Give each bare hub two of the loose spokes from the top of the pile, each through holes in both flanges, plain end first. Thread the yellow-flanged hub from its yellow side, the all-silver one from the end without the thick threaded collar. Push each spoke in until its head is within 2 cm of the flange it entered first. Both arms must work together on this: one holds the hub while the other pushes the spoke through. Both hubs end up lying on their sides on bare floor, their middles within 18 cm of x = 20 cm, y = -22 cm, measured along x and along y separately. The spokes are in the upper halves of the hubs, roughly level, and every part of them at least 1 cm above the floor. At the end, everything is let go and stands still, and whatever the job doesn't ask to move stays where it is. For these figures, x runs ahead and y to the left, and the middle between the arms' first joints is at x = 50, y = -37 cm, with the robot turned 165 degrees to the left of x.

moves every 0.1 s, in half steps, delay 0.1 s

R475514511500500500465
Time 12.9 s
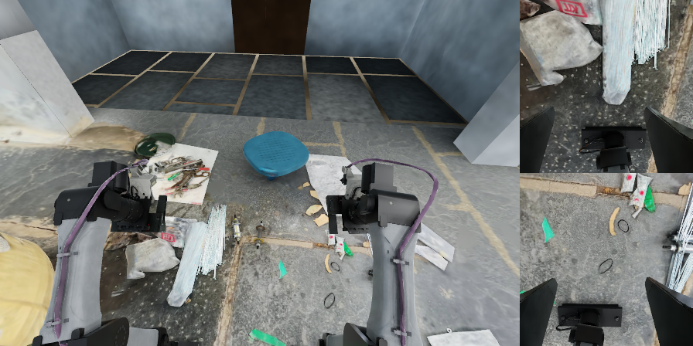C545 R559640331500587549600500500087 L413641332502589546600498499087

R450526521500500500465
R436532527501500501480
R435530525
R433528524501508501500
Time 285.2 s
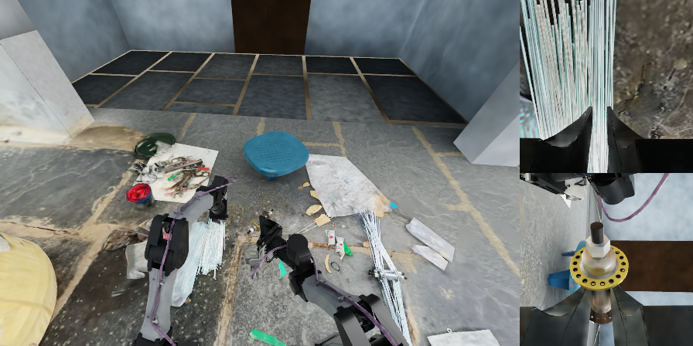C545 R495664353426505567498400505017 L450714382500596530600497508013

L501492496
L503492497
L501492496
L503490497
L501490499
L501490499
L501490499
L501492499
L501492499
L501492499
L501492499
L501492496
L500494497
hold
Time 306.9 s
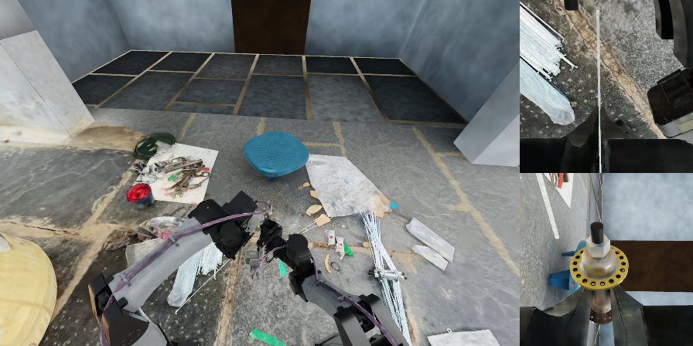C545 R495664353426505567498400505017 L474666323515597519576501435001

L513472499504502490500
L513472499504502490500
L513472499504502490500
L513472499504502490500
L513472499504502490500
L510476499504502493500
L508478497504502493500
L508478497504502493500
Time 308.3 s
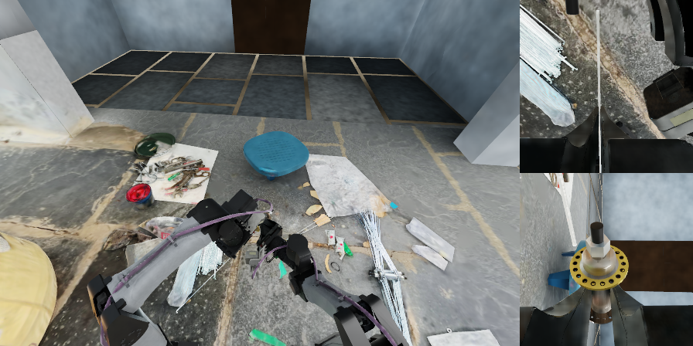C545 R495664353426505567498400505017 L475665323517596521576501435001

L504486496
L504486496
L504486496
L504486496
L504488496
L503490497
L501492499
L500492497
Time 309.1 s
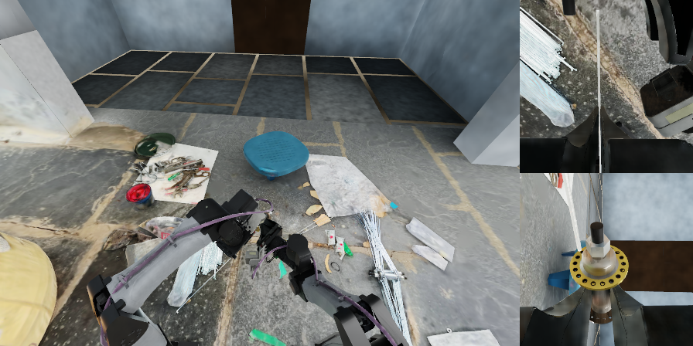C545 R495664353426505567498400505017 L475664323517596521576501434001

L500492497
L500492497
L500492497
L507492504500498497500
L513492510
L516496513
L511506509497498500500
L511512509
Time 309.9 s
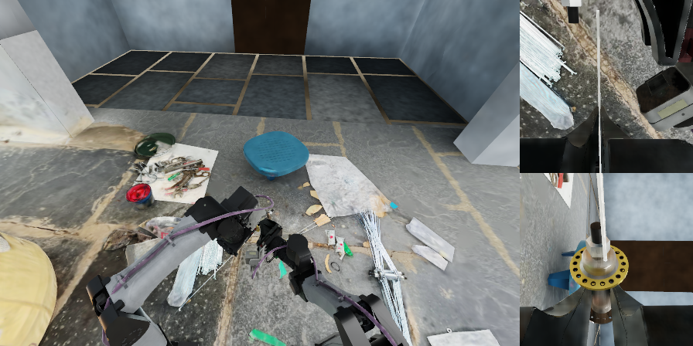C545 R495664353426505567498400505017 L477662324519595523576500435001

L513510510496496501500
L516508513
L514510511
L511508509
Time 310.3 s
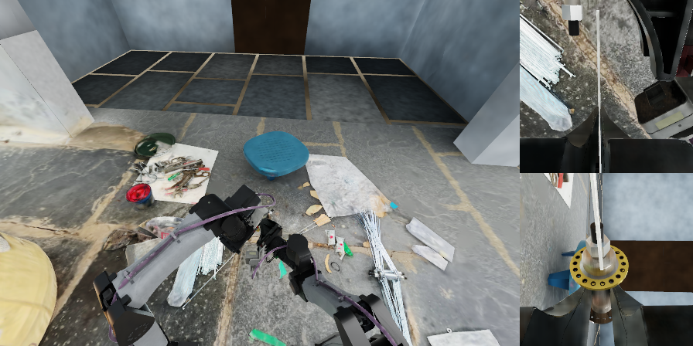C545 R495664353426505567498400505017 L478662326519596522577500436001

L507508504
L503508503
L501508501
L501508501
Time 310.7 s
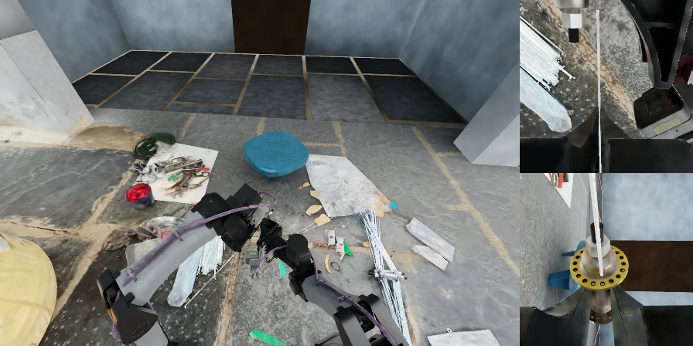C545 R495664353426505567498400505017 L479662326519596522577499436001

L501508501
L501508501
L501508501
L501508501
L503508503
L501506501
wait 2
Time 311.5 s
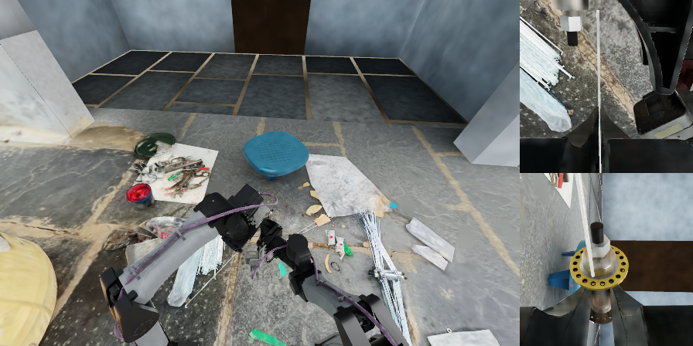C545 R495664353426505567498400505017 L479663326518596521577499436001

hold
L506500503499496499500
L510502507499494496500
L513502510497492497500
L508502509499494499500
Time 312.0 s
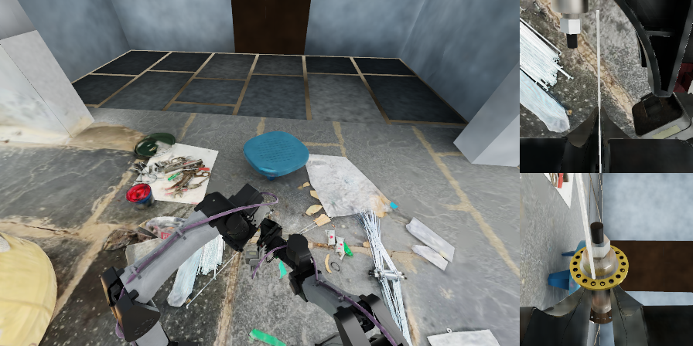C545 R495664353426505567498400505017 L480663327519596521578499438001

L506502506
hold
hold
hold
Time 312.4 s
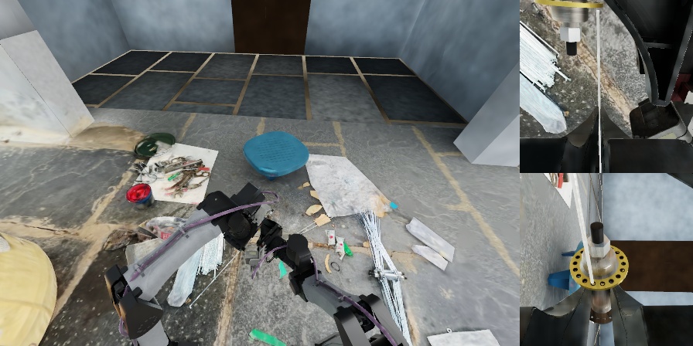C545 R495664353426505567498400505017 L481663327519596521579498439001

L503500506
L506500509
L506500509
L501502504
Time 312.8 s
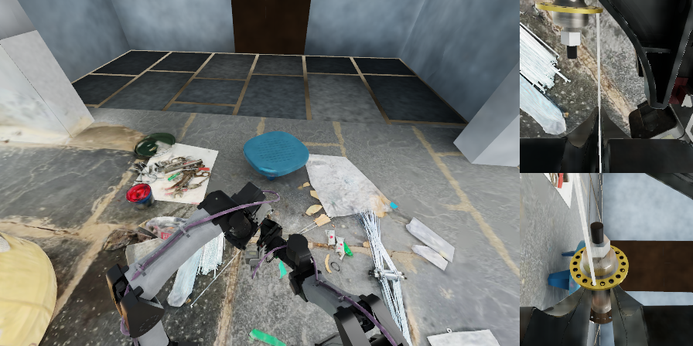C545 R495664353426505567498400505017 L482663328519596521579498439001

hold
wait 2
L507500513501502501500
L514500523501504504500
L517502528501506504500
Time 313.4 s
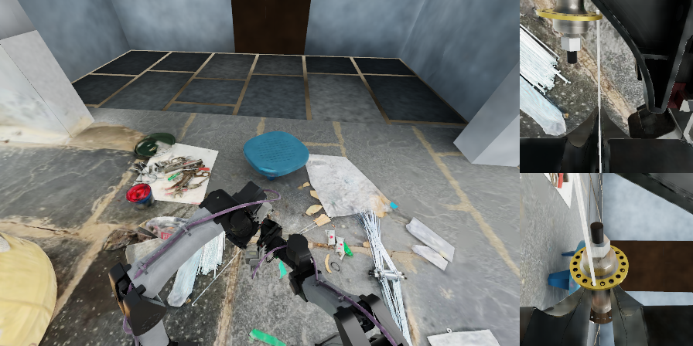C545 R495664353426505567498400505017 L483663329519596521579498439001

L510502521503506503500
L506500517503508503500
L506498514503508503500
L507500518501508504500
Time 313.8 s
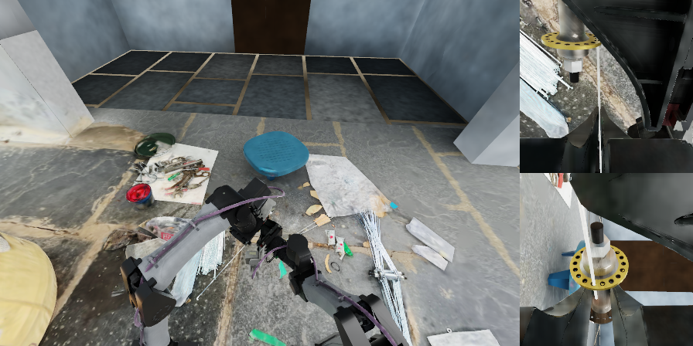C545 R495664353426505567498400505017 L485663332518596521579499438001

L507502518501508504500
L508502520503508503500
L506502517503508503500
L503500511503506503500
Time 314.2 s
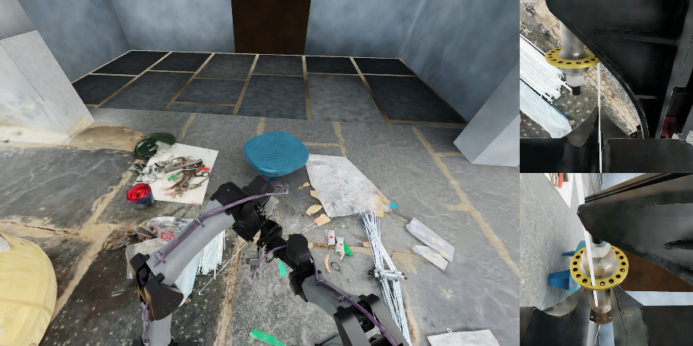C545 R495664353426505567498400505017 L487663335518596521577500436001

L499502507
L497502506
L499502504
L499502504
L499502504
L497502503
L497502503
L497502503
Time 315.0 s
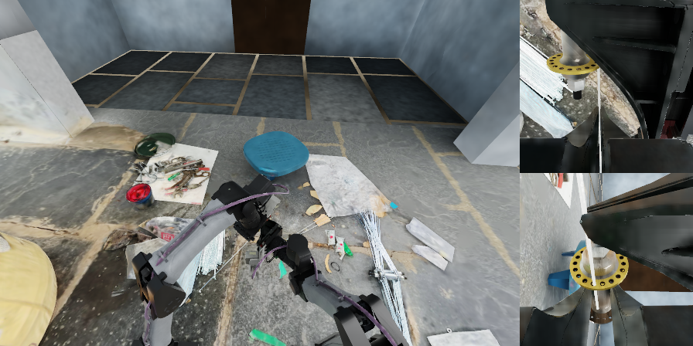C545 R495664353426505567498400505017 L487663336518596522576501435001

hold
hold
L504502507
L508502511
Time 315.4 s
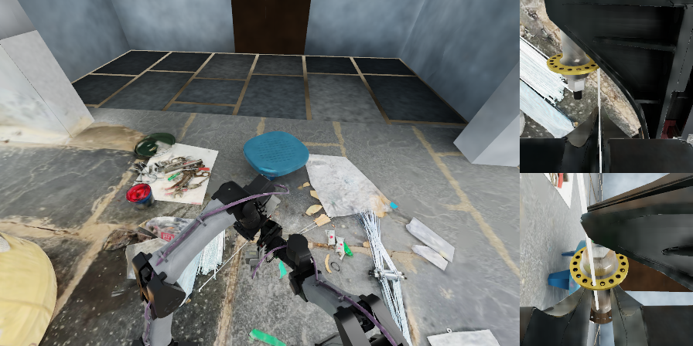C545 R495664353426505567498400505017 L487663336518596522576501435001

L511500514
L510500513
L510500513
L508500511
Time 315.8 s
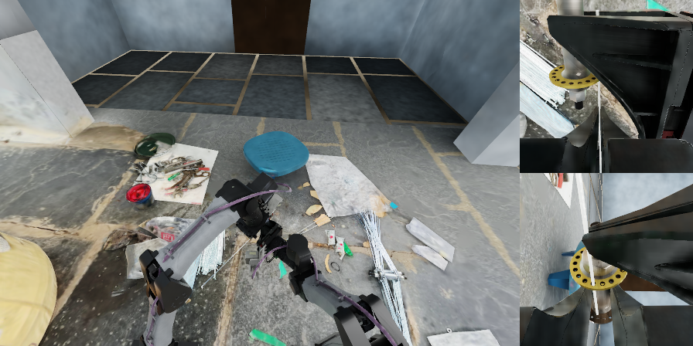C545 R495664353426505567498400505017 L489663338517596522575501434001

L506500506
hold
hold
hold
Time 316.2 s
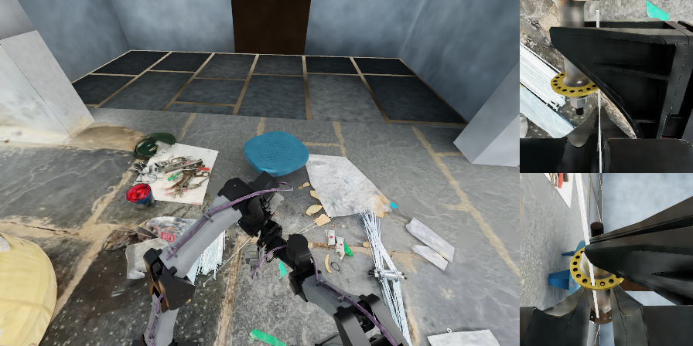C545 R495664353426505567498400505017 L490663339517596522575501434001

L504500504497498500500
L508500509
L513502513
L508500509
L503500503
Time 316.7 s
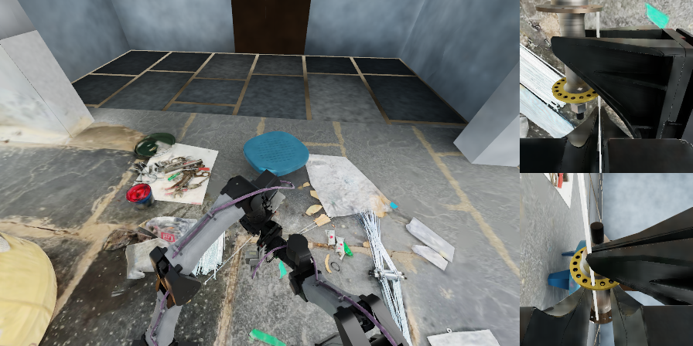C545 R495664353426505567498400505017 L491663340517596521575501434001

hold
hold
hold
L507500507
L514500514
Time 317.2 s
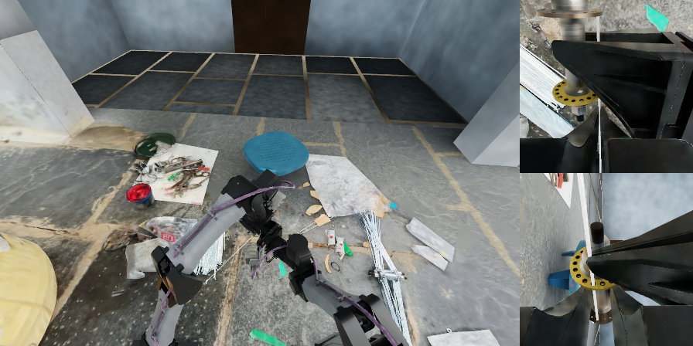C545 R495664353426505567498400505017 L492663341517596521575501434001

L514500514
L508500509
L504500504
L504500504
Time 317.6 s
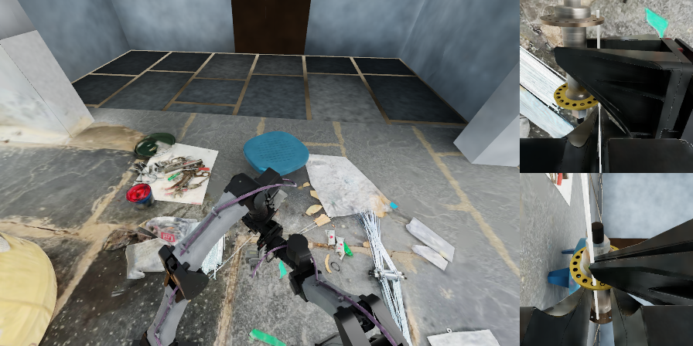C545 R495664353427505568498400505017 L493663342516597521575502434001

L504500504500496497514
L504500504500496497509
L506502503500498497506
R496500496 L508502500
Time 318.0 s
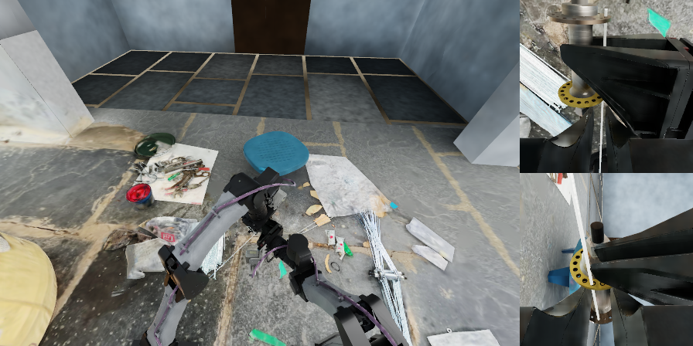C545 R496664354427505569498400505017 L492663342515596521576502435010

R497500497 L508502500
R497500497 L508502500
R497500497 L508502500
R496500496 L492494483503500494500
R497500497 L476486465507502490500
R496496496 L455484440504502490500
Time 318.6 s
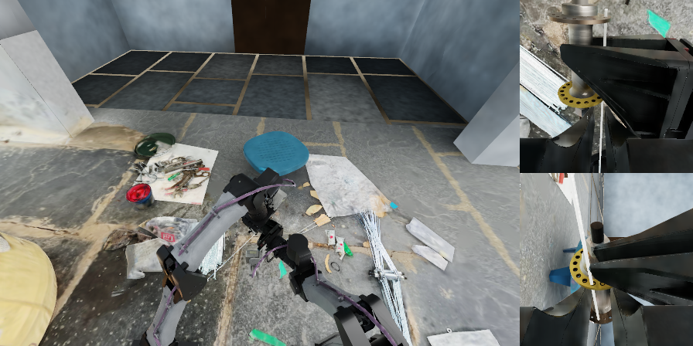C545 R496665354427506568498400506017 L492664342516596522576502435009

R497496497 L438480423501502493500
R499496499 L442480428501502493500
R500496500 L445488431
R501496501 L444496429
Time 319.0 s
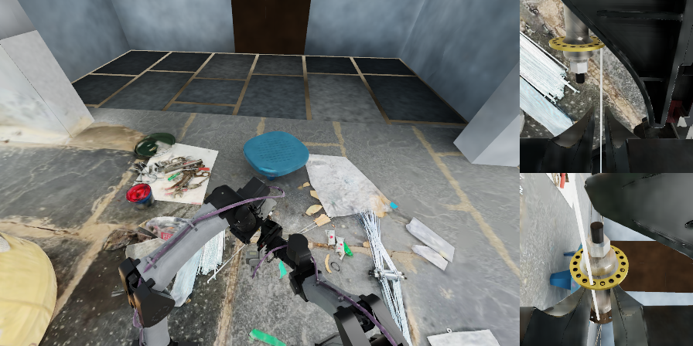C545 R495665353426506567498400506017 L484662332519595524576501435009

R501496501 L446498435
R501496501 L446496432499500496500
R501496501 L445498431
R501496501 L448500433
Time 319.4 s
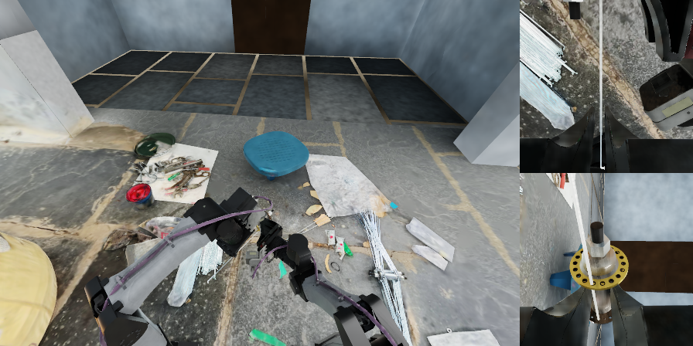C545 R495665353426506567498400506017 L475662322519595523576500435009

R501496501 L448500433
R501496501 L445504431500500494500
R501496501 L449506435
L448504433
